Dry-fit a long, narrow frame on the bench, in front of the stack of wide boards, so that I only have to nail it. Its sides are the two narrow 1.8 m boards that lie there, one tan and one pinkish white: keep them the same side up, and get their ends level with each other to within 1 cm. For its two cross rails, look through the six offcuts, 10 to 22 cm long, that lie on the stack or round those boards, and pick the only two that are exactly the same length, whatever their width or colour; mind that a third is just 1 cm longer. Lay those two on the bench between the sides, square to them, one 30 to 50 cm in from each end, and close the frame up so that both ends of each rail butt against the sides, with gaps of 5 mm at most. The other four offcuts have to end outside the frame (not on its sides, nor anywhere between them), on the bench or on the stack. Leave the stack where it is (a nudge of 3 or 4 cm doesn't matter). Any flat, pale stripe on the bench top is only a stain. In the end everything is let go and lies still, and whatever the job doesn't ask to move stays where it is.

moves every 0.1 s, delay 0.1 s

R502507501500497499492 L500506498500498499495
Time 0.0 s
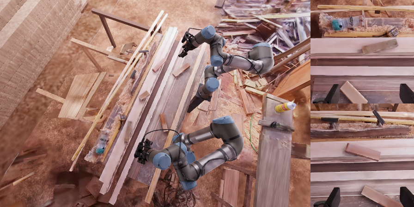C575 R556749428458589519541500591088 L478747237456588517538501593088

R503513502499495498492 L501512497499496498495
R508531505498488495493 L502528493498491495495
R511544507497483493500 L503540490498488493500
R516562510498476490500 L504556485498483490500
R517568511498473488500 L504564483498480488500
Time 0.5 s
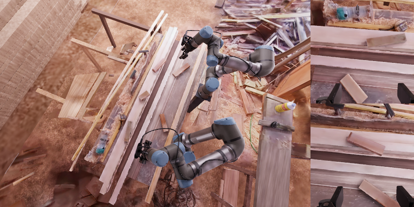C575 R560764430462592508521500598080 L479761234462592509524500597083

R519573512499472487500 L505569482498478487500
R519572512500472487500 L505569483499478487500
R519572512502472488500 L505569483500479487500
R519573512502471488500 L505570483501478487500
R519572513503472488500 L505569483502478487500
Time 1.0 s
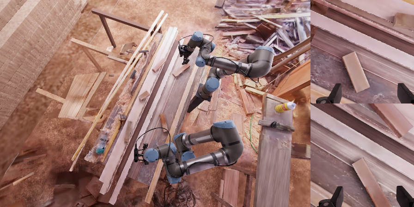C575 R569798435481598496476500597080 L482793226481598498490500599083

R519573513504472488500 L505569483503478487500
R517565512505474490500 L504561484503481489500
R516558510505477491500 L504553486503483490500
R511540507504484494500 L503536491502489494500
R507528505503489496500 L502525494502492496500
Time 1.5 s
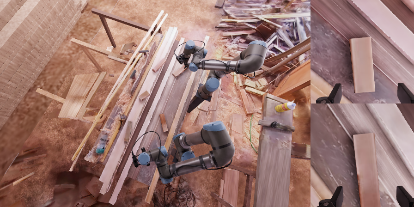C575 R576826440499600499441500581080 L484819219499600499461500592083

R503512502502495499500 L500510497501497499500
R501505501 L499504498
hold
hold
hold
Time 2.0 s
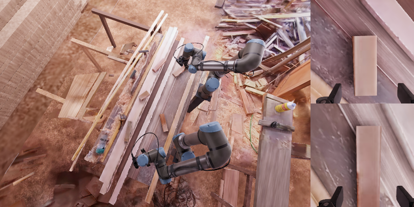C575 R577829440500600500437500578080 L484822219500600500459500591083

R500503501 L500506500
R500507501 L500512500
R501519501 L499529499
R502528502500501499500 L498540499
R503533502 L499546499
R503531502 L500542499
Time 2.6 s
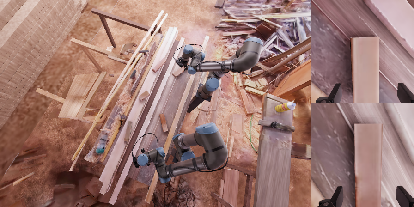C575 R577838441500600500438500578080 L483834218500600500459500591083

R502528500 L500536500
R501526500 L500533500
R501520500 L500525500
R501515500 L501521500
R501507500500500500460 L501510500500500500460
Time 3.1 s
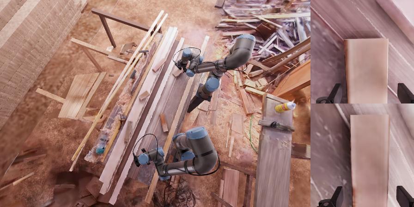C575 R577848441500600500438500579080 L483848218500600500459500591083

R501503500500500500460 L501505501500500499460
R501501500500500500460 L500500500500500500460
R501501500500500500460 L500500500500500500460
R501500500500500500460 L500500500500500500460
R501498499499500500460 L501500500500500500460
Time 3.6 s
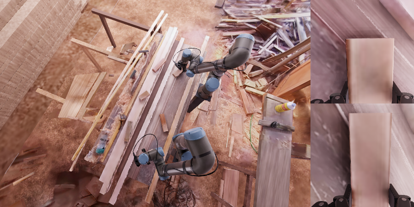C575 R578848441500600500438500578053 L483849218500600500459500591059

R500500499500500500460 L501500500500500500460
R500498499
hold
hold
hold
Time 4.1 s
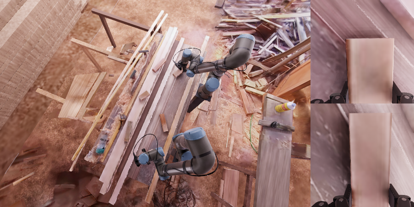C575 R578848441500600500438500578053 L483849218500600500459500591059

R500493500 L500495500
R500486500 L500489500
R498469504 L497473500
R496456509 L494461500
R489449527500496500490 L479451501500495500490
R484452541500492500490 L467450501500490500490
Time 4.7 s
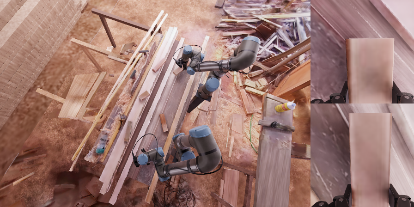C575 R577834444500600500437500578053 L481837218500600500458500591059

R478459555500489500490 L451455502500485500490
R477464559500489500490 L445462502500483500490
R473470562500489500490 L438471503500482500490
R470473562500489500490 L436476503500482500490
R461482559500488500490 L434485503500482500490
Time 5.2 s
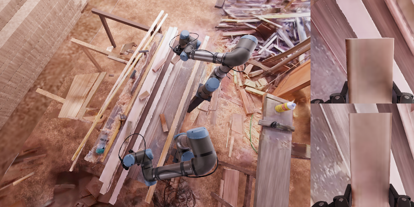C575 R565818471500600500425500566053 L456820219500600500436500577059

R456489558500488500490 L432491503500482500490
R449501553499488500490 L433499503500482500490
R447505551499489500490 L432502503500482500490
R449509543500490500490 L441504502500484500490
R455508538500491500490 L448504502500487500490
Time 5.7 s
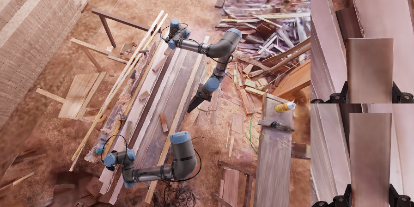C575 R542817496500600500414500551053 L425818221500600500417500556059

R469506526500493499490 L466503502500491500490
R479504517500495499490 L476502501500494500490
R492502507 L491501501
R496501503 L495501500
hold
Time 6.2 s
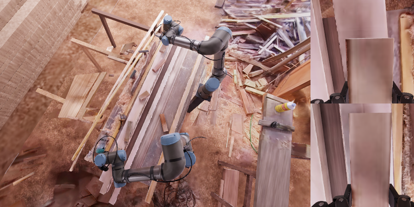C575 R534818503500600500411500545053 L415819221500600500412500548059

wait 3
R500505500 L500504500
R500509500 L500508500500498500490
R500511500 L500510500
R500510499 L500510500
R501509499 L500509500
R501509499 L500510500
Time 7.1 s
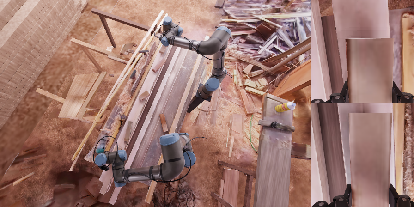C575 R533822503500600500411500545053 L415823221500600500412500547059

R501506500 L500506500
R500503500 L501503500
R500501500500500500520 L501501500500500500520
R500501500500500500520 L501500500500500500520
R500500500500500500520 L500500500500500500520
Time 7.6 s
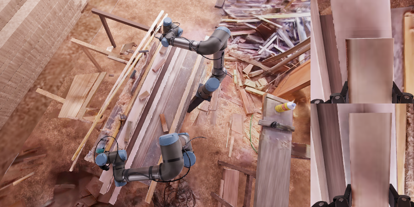C575 R533824503500600500411500545060 L415824221500600500412500547066

R501500500500500500513 L500500500500500500513
hold
hold
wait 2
R500497500 L500493500500500500509
R500495500 L500486500500500500509
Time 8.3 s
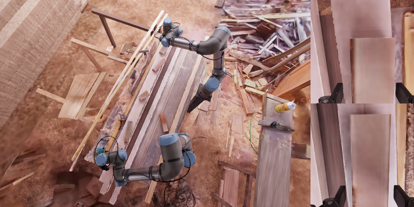C575 R534824503500600500411500545073 L415824221500600500412500547079

R500488500 L504474502500500500496
R499483501 L509467504500500500489
R499477498 L525474512500497500489
R498476495 L539486519500494500500
R496479487500502500500 L556498527500490500500
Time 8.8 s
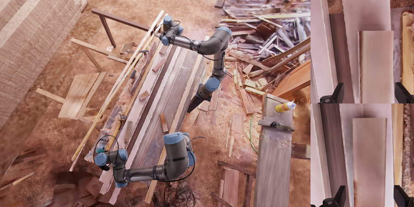C575 R534816502501600500411500545073 L423814225501600500410501544076

R493484481 L563499529500489500500
R491491471500504500500 L567501532500489500500
R490494466500504500500 L566501532500489501500
R488497460500505500500 L565504535500489501500
R487497459500505501500 L564505537500489501500
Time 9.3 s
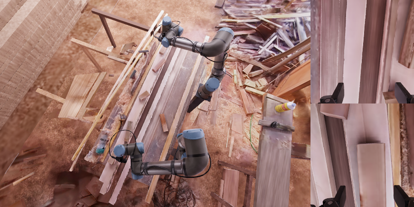C575 R530812490501600500413500550073 L453814238500600500404500527076

R487499456500505501500 L562508540500489500500
R487499457500505500500 L560509541500489500500
R487500456500505500500 L558512544500488500500
R487500457500506500500 L557513545500489500500
R488501456500506500500 L556515547500489500500
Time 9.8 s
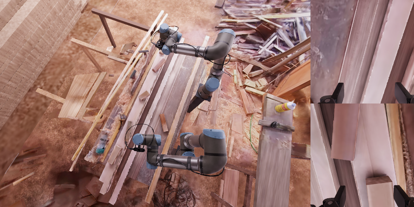C575 R524812470500600500418500557073 L481819258500600500400500509076

R487501456499505500500 L555516547500489500500
R487501457499505500500 L555516548500488500500
R487500457500505500500 L555516548500488500500
R489500462500505500500 L555515548500489500500
R490501465500504500500 L555516547500489500500
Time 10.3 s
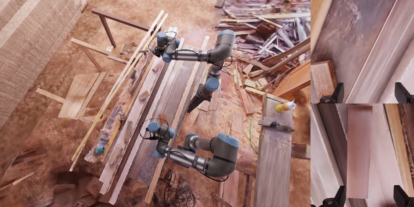C575 R518812451500600500423500563073 L506826279500600500400500491076

R492501473500503500500 L549515542500490500500
R493501477500503500500 L544514537500491500500
R496500486 L530509526500494500500
R497500490 L521506518500496500500
R499500495 L509503507
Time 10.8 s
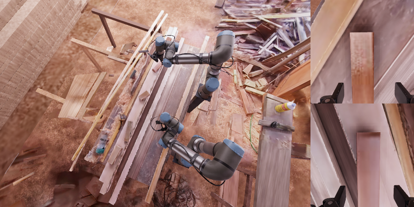C575 R515812442500600500425500566073 L524831294500600500402500479076

R499500497 L504502503
hold
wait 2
R500503500 L499507499
R500507501 L498513499
R501516502 L498523499
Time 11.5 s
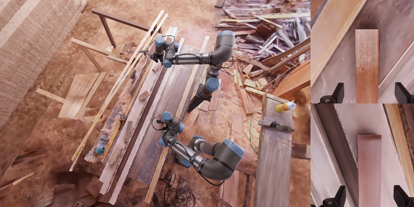C575 R515813442500600500425500566073 L524834295500600500402500478076

R501523502 L499528499500501500500
R501526502 L500532499
R501525501 L500531499
R501520500 L500526500
R501515500 L500521500
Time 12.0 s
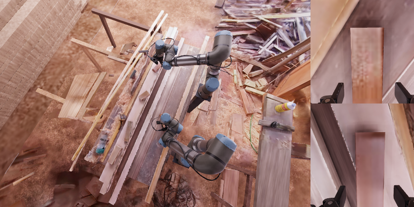C575 R515823442500600500425500566073 L524847295500600500402500479076

R500508500500500500460 L500511500500500500460
R500504500500500500460 L501504500500500500460
R500501500500500500460 L500500500500500500460
R501501500500500500460 L500500500500500500460
R501501500500500500460 L501497499500500500460
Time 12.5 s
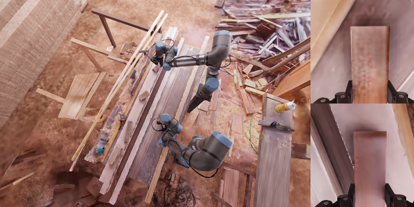C575 R515825442500600500425500566045 L524849294500600500402500479049

R501501500500500500460 L500499500500500500460
R501501500500500499460 L501497500500500500460
L500500500
hold
hold
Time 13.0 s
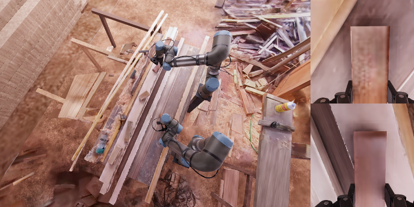C575 R515825442500600500425500566045 L524849294500600500402500479049

hold
R500497500 L500494500
R500493500 L500488500
R502483500 L498474497
R503475500 L495465493
R512476499500507501490 L487464477500494500490
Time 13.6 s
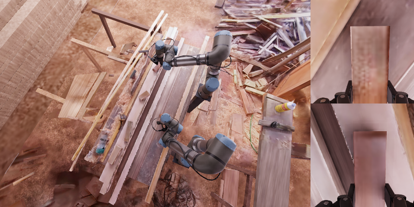C575 R516820442501600500425501566045 L524841293500600500402500479049

R519482498500513501490 L481471464500488500490
R532491496500523500490 L474480449500483500490
R538497495500527500490 L472483444500482500490
R544501494500532500490 L469489439500481500490
R544500494500532500490 L469492439500480500490
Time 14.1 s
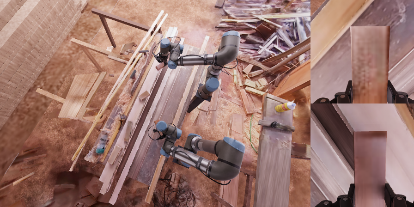C575 R530816440500600500452500588045 L512831272500600500410500456049

R545500494500533500490 L469498438500480500490
R545500494500533500490 L469499438500481500490
R545501494500533500490 L469501438500481500490
R544500494500533500490 L469501438500481500490
R545505494500533500490 L470501438500481500490
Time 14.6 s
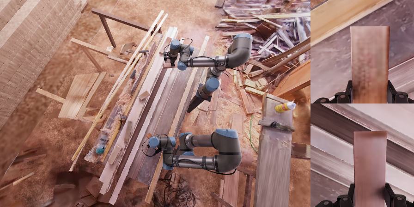C575 R551816437501600500502500600045 L497830244500600500428500431049

R544508494500532500490 L468500438500481500490
R542519494500523500490 L468500438500481500490
R540526495500515501490 L468500438500480500490
R533530496501508501490 L472500446500483500490
R526526497501506500490 L475500453500485500490
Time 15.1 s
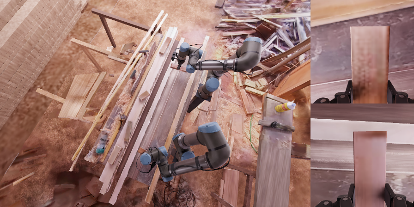C575 R570825434500600500536500593045 L483830216500600500452500412049

R515518498500504500490 L483501468500490500490
R510512499 L489500478500493500490
R504505500 L496500491
R502502500 L498500496
hold
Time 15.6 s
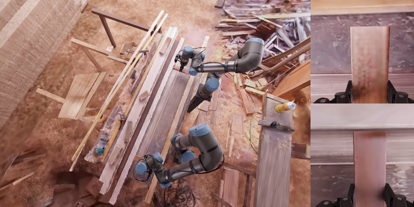C575 R574831434500600500539500592045 L478830207500600500461500408049

hold
R499506501 L500507500
R498512501 L500514500
R498525501 L501526500
R499532500 L501533500
R500532500 L501534500
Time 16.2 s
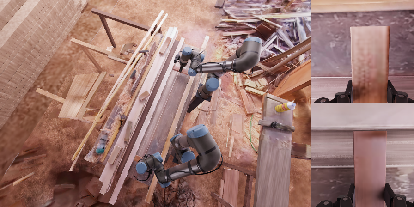C575 R573838434500600500539500592045 L478838206500600500461500408049

R500527500 L500529500
R500519500 L500520500
R501515500 L501515500
R500507500 L501507500
R500503500 L501504500
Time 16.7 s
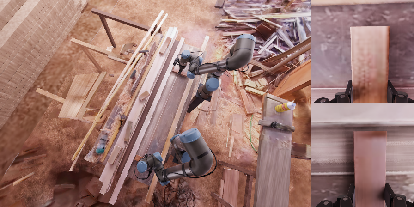C575 R573847434500600500539500592045 L478847206500600500461500408049

R500500500500500500520 L500500500500500500520
R500499500500500500520 L500500500500500500520
R500499500500500500520 L500500500500500500520
R500500500500500500514 L500500500500500500512
hold
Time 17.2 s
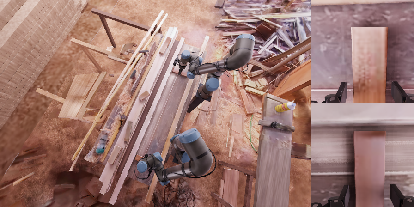C575 R574847434500600500539500592065 L478847206500600500461500408069

hold
hold
hold
R500494500500500500523 L500494500500500500520
R500488500500500500523 L500488500500500500520
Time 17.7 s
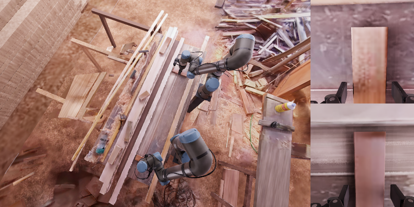C575 R574847434500600500539500592066 L478847206500600500461500408069

R503474502500498500521 L501474497500501500519
R507466505500496500508 L501465494500503500505
R520465514500483500500 L505464478500516500500
R531472521501471500500 L508470465500528500500
R542480528501461500500 L512478451500538500500
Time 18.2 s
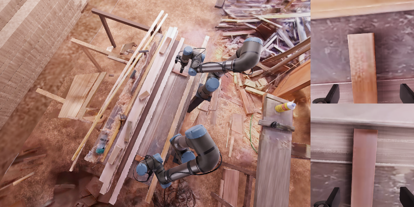C575 R580834438500600500521500598087 L480834200500600500446500416088

R545484530500460500500 L512482447500539500500
R548492532500459500500 L513491443500540500500
R548497532500459500500 L513497443500541500500
R548501532500459500500 L514501443500541500500
R549502532500460500500 L514501443500541500500
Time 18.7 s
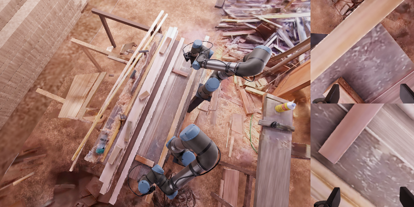C575 R601830452500600500457500590087 L486830175500600500406500466088

R548502533500460500500 L514501442500540500500
R548502533500460500500 L514502442500540500500
R542501529500464500500 L512502449500536500500
R538501525500468500500 L511501455500532500500
R526500517500478500500 L507500469500522500500
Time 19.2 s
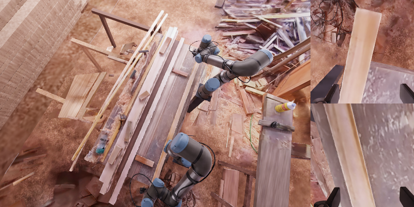C575 R622831466500600500414500551087 L491831151500600500403500525088

R518500512500485500500 L505500478500514500500
R507500505500494500500 L501501491500506500500
R503500503 L500500496
hold
hold
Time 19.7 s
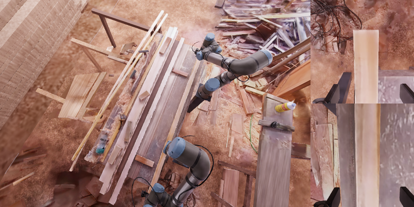C575 R626831469500600500408500539087 L493831145500600500407500537088

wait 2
R500505499 L500505500
R500510498 L501509501
R500519497 L501519501
R499524497 L501524502
R499527498 L500529501
R500527499 L500528501
R501522500 L500523500
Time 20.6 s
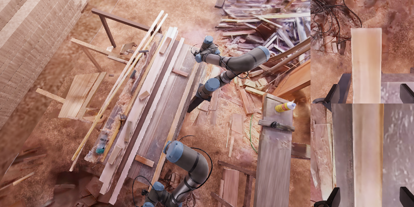C575 R626841468500600500408500539087 L493841145500600500407500537088

R501517499 L501517501
R500508499500500500460 L501508501500500500460
R500503499500500500460 L501503501500500500460
R500500500500500500460 L500500500500500500460
R500499500500500500460 L500500500500500500460
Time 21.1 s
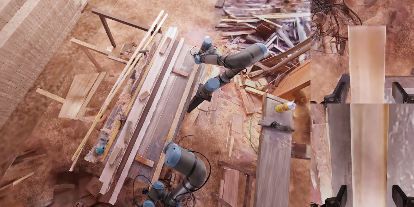C575 R626845468500600500408500539054 L493845146500600500407500537054

R500499500500500500460 L500500500500500500460
R500499500500500500460 L500500500500500500460
R500500500500500500460 L500500500500500500460
R500500500500500500460 L500500500500500500460
R498498497 L498498497
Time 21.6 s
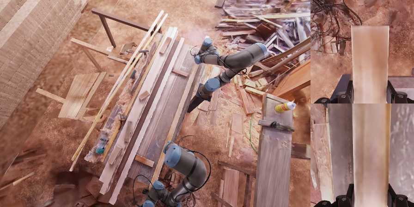C575 R626845468501600499408501539048 L493845145500600500407500537047

R496496494 L496496495
R493495489 L493496489
R492496487 L491497487
R487498478 L486499479
R483499472 L482499473
R480499466 L478500467
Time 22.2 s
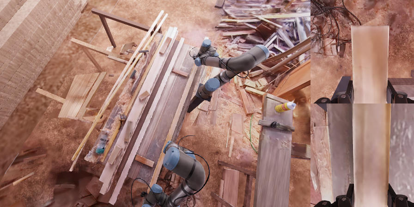C575 R621844460501600499408501539048 L488843138500600500407500537047

R480499467 L479500468
R480500466 L478500467
R480500467 L479500468
R481500469 L479501470
R482499472 L481501472
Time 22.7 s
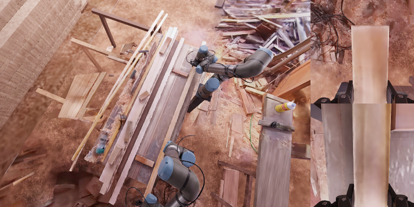C575 R612844445501600500408501539048 L478843123500600500407500537047

R485500482 L484501483
R488501492 L488501492
R490501501 L490501502
R490501503 L491502503
R490500504 L490502504
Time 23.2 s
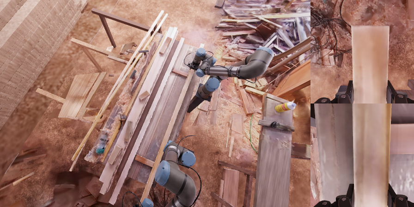C575 R607844441501600500408501539048 L472844119500600500407500537047

R490501504 L490502504
R490501504 L490502504
R490501504 L491501504
R493500502 L495501502
R495499501 L497500501
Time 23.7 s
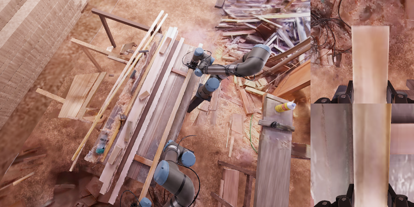C575 R603845442501600499408501539048 L469844120500600500407500537047

R498499501
R498499501
R498499501
R498498500
R498499500
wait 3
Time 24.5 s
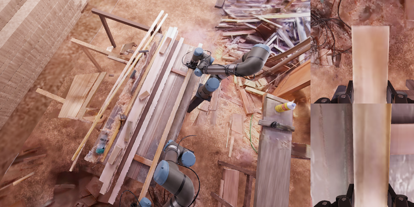C575 R603845442501600500408501539048 L469844120500600500407500537047

hold
R499499501500501501518 L500500500500500500519
R499499501500501501518 L500500501500500500519
R499499500500501501528 L500500500500500500529
R500499500500500500522 L500500500500500500522
R501493500500500500522 L500494500500500500522
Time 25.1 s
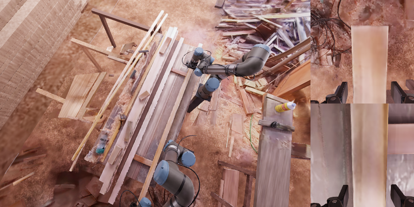C575 R603844442500600500408500540076 L468844121500600500407500537076

R501488500500500500512 L500487500500500500512
R499470501501500500511 L499469500500500500511
R497457501 L498456501
R492440504 L492439503
R488434505 L488433505
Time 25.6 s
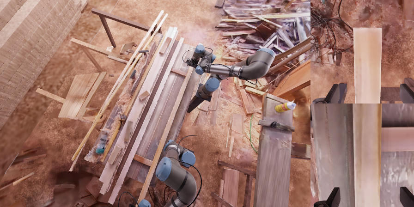C575 R602830443500600500408500540087 L468830121501600500407500537088

R485429506 L484427506
R484429506 L484429506
R486437506 L485436506
R487444506 L487443505
R491463503 L491461504
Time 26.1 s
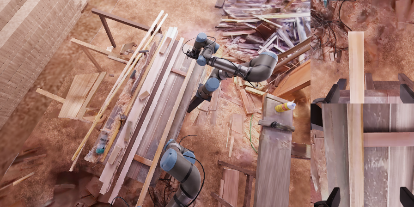C575 R595800445500600500408500540087 L461800124500600500407500537088

R494474502 L494473502
R498491501 L497489501
R499495501 L499494500
hold
hold
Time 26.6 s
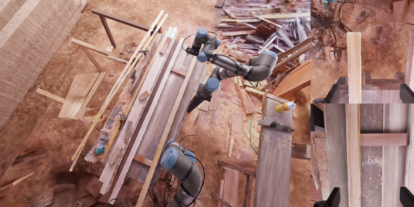C575 R594793446500600500408500540087 L459793124500600500407500537088

hold
hold
hold
hold
hold
